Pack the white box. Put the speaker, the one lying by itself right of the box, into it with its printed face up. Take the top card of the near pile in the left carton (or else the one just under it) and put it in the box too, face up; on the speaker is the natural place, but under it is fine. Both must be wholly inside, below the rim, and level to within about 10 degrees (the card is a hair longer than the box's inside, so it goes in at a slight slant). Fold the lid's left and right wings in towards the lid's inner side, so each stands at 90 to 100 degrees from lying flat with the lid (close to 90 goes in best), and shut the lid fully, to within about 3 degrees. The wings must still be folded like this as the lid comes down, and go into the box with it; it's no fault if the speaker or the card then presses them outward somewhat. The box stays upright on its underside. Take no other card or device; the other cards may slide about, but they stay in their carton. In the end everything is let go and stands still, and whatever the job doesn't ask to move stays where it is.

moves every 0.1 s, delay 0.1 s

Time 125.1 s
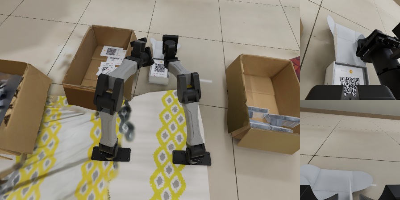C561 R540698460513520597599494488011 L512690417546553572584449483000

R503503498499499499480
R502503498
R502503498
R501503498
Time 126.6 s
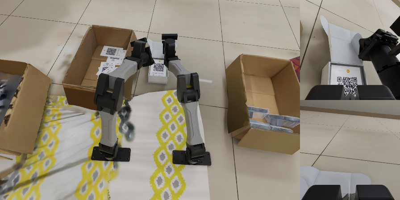C561 R537698463505522597600494497001 L513693419546553572585449484000

R499500512 L519519517
R502501508 L519512517
R504501506 L514502514
R504502506 L511503511
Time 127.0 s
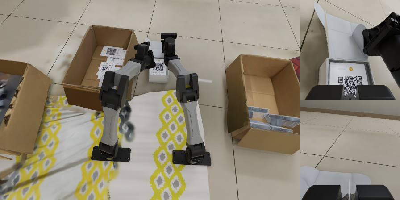C561 R535698464502521598600494500001 L516701422545555570585450484000

R504501506 L510504510
R504501505 L509504508
R505502504 L508507505
R505502502 L508506504
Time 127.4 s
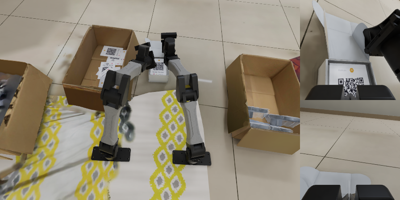C561 R535698465501521598600494500001 L517703424546553572585450483000

R504502501 L508508503
R504502501 L507513501
R504502501 L506516499
R504502500 L506518498
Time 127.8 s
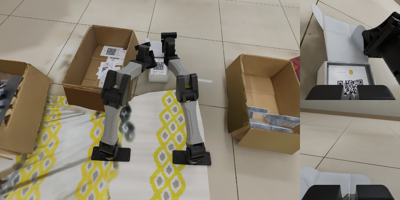C561 R535698466501520598600494500001 L517703425546551573584449482000

R503502500 L505518496497501500500
R503502500 L505517496496501500500
R503502500 L505516496496501500500
R503502500 L505516496496501500500
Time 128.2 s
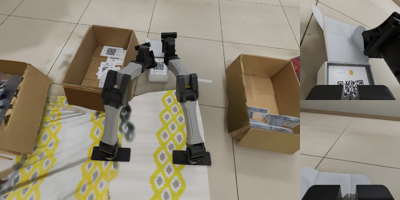C561 R536698466502520598600494500001 L518703425546550573584449482000

R502502500 L505516496496500501500
R502501500 L504516496497500501500
R502501500 L504515496497500501500
R502501500 L504515496497501501500
R501501500 L503515496496501501500
L503514496497501501500
L502513496497501501500
L502513496497501501500
L502513496497501501500
L502513496497501501500
L502513496497501501500
L502512496497501501500
L501512496497501501500
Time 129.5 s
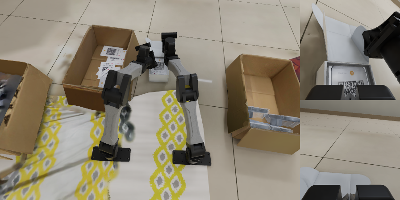C561 R536698466502520598600494499001 L518703425546550573584448482000

L501513496497501501500
L501513496497501501500
L501512496497501501500
R500496499499500500508 L501513496497501501500
R501491499 L501512496497501501500
R500486499500500501500 L501513496497501502500
R498481500 L500513496497501502500
R497476499502500502500 L499513497497500502500
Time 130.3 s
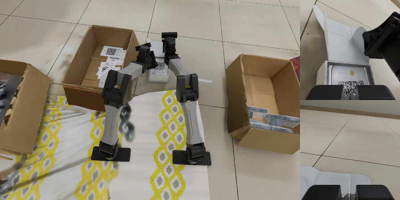C561 R537699465504524597600493498001 L519704425546550573584448482000

R495471499503499503500 L499512497497500502500
R494465498504499503500 L498512497497500501500
R493461497505499503500 L498511497497500501500
R492457496506499503500 L498512497497500501500
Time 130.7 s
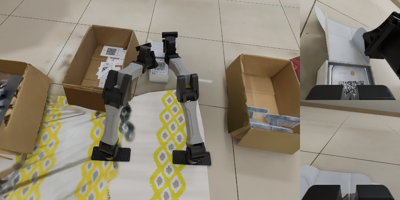C561 R538699465505526596600492497001 L519704425547550573584448482000

R492453494506499503500 L498512497497500502500
R492453494506499503500 L497512497497500502500
R492453494506499503500 L497511497497500502500
R491453495506498504500 L498511497497500502500
R491453495506498504500 L497511497497500502500
